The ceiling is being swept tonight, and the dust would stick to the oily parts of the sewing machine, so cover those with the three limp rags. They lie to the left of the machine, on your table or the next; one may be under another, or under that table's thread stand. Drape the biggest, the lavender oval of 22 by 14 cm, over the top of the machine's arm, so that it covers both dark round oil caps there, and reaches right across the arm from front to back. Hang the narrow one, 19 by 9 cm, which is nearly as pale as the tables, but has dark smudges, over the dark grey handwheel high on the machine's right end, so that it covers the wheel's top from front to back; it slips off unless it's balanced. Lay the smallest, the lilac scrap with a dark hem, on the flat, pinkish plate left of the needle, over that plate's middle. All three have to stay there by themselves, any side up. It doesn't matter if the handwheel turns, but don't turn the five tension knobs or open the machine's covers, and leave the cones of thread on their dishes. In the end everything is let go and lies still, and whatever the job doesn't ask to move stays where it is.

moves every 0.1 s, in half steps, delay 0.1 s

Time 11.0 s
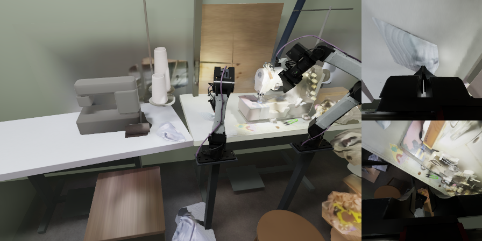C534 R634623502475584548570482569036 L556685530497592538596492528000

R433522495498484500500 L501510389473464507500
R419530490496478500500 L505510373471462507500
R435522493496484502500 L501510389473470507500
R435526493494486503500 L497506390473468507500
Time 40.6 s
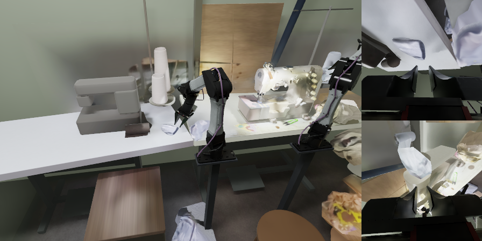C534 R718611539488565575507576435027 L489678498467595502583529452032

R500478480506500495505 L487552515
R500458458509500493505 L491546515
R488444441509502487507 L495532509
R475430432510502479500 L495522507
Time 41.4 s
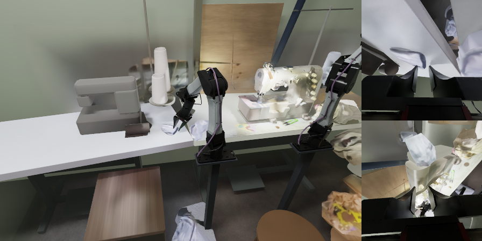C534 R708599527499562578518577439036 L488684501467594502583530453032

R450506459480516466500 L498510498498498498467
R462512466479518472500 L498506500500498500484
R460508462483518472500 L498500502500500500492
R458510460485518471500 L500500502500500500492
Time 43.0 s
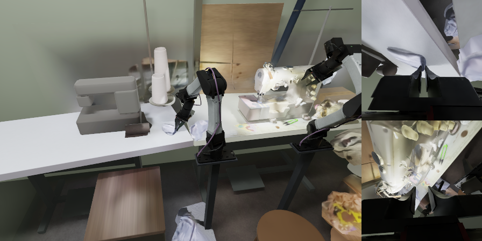C534 R663615508492578562546558433036 L488686500467595501584529454009

R470512505511506505500
R463512510513504507500
R446516507513498509500
R463504516517504508500
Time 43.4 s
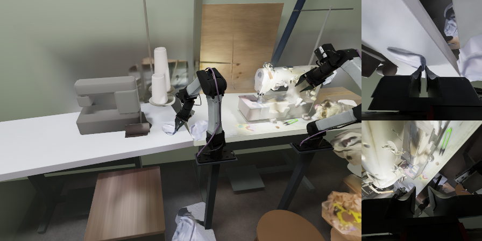C534 R654622503484581556551556434036 L488686500467595501584529454009

R462500522517506508500
R452504521517504508500
R437512516515496511500
R452504521517502508500
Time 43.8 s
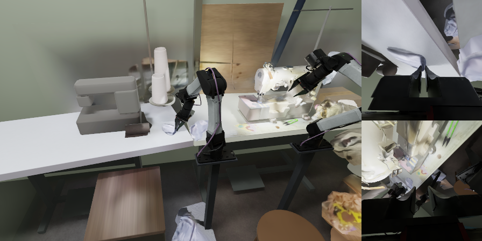C534 R644627500476582552556555438036 L488686500467595501584529454009

R451504527515504509500
R440504526515500509500
R428516521511494509500
R442510524511498507500
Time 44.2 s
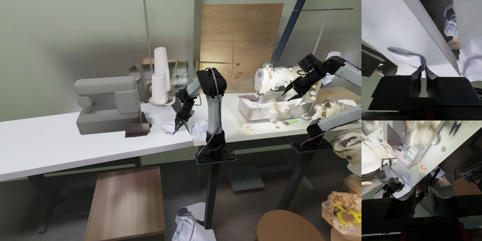C534 R636632497471583547560554441036 L488686500467595501584530454009

R438508524511498509500
R430508519511494509500
R417516513507488507500
R431510517509492507500
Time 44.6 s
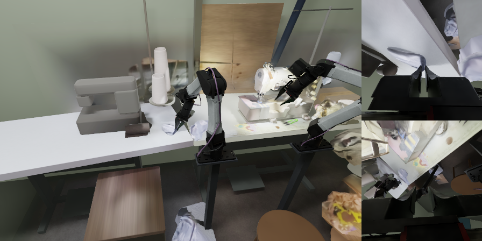C534 R627638496468585541566551445036 L488686500467595501584530454009

R429508515507490509500
R422512508505486510500
R410516501503480512500
R424512504503486510500
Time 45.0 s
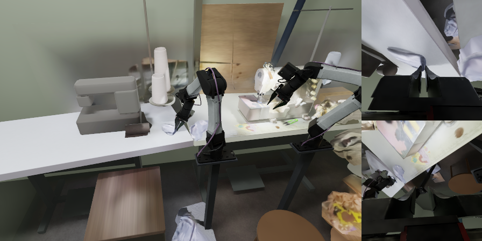C534 R617644495468588535572547449036 L488686500467595501584530454009

R422512504503484510500
R418512500503480512500
R405518496501476510500
R420508500505480512500
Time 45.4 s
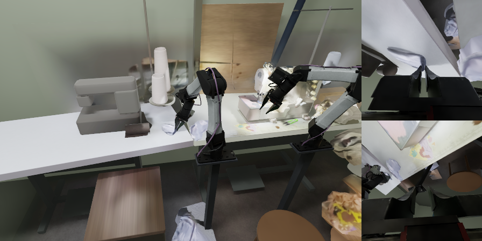C534 R608650493466590527577543453036 L488686500467595501584530454009

R416506505505476512500
R408502509507474513500
R403504510507470511500
R395504515509466513500
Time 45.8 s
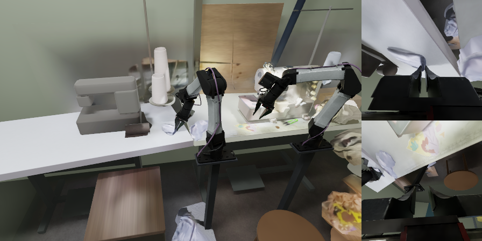C534 R598658491466592518583538460036 L488686500467595501584530454009

R392502521513462513500
R406496524514466515500
R405500530517462512500
R405502534519458510500
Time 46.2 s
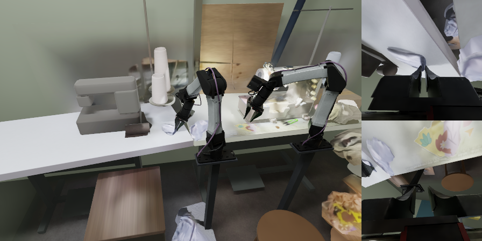C534 R587663492464593511589537474036 L488686500467595501584530454009

R417496535517464510500
R420502540521462510500
R422504548523458508500
R432498545521466508500
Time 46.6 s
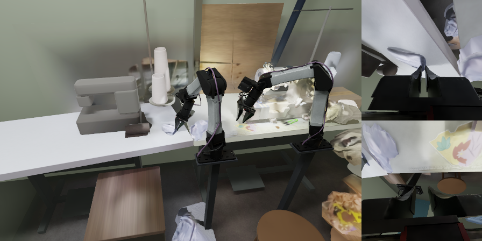C534 R577666495463593507592537493036 L488686500467595501584530454009

R431504551523462506500
R434510559524458504500
R443504554522468504500
R450514557522464500500
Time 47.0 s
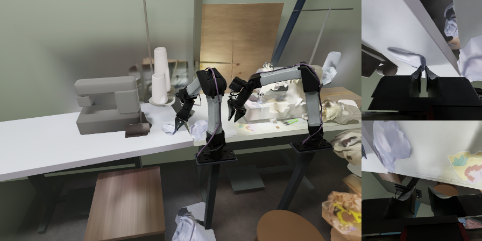C534 R566669501460592507591539514036 L488686500467595501584530454009

R450518557522460498500
R455510551520468500500
R461516550520468496500
R468516545518468494500
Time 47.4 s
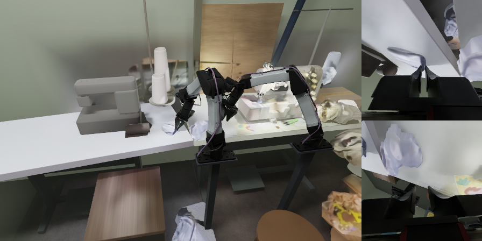C534 R559672506460592506588536531036 L488686500467595501584530454009

R459514550518468496500
R478514538514478495500
R489514531513480493500
R491510529511482493500
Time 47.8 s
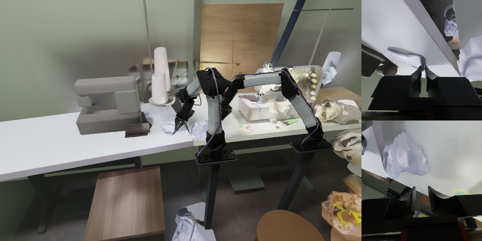C534 R553675510460592505583534545036 L488686500467595501584530454009

R485510532512484495500
R485510530512486497500
R493512527510488495500
R493510527510490495500
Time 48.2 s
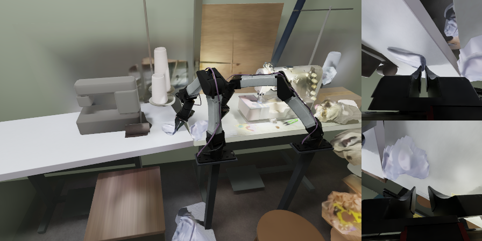C534 R550676513460592505579531553036 L488686500467595501584530454009

R491508527510490495500
R491510529510492497500
R496508524508494497500
R502508522506496495500
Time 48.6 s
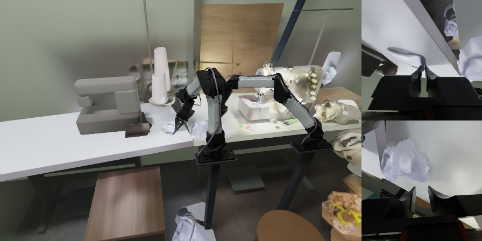C534 R548677514460592505576530558036 L488686500467595501584530454009

R502504520506498497500
R500502520
R502504518
R502504518
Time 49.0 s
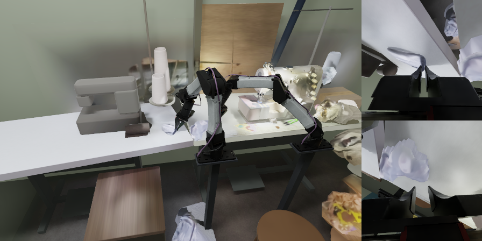C534 R548677514461592504576529559036 L487686500467595501584530454009

R500504516
R499502514
R499502508
R502500504
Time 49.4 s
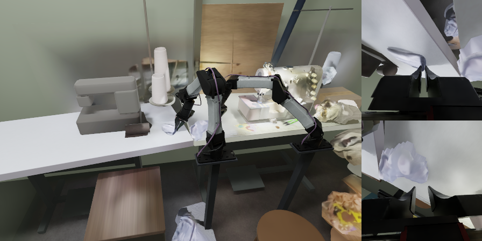C534 R548677516461592505575529559036 L487686500467595501584530454009

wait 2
R502518502502502496500
R502534502499502494500
R504544502497502492500
R502542500497502494500
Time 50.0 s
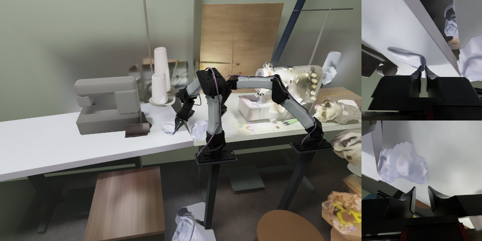C534 R549680516463593505576527559036 L487686500467595501584530454009

R500534500
R498524502
R496526502
R494520503
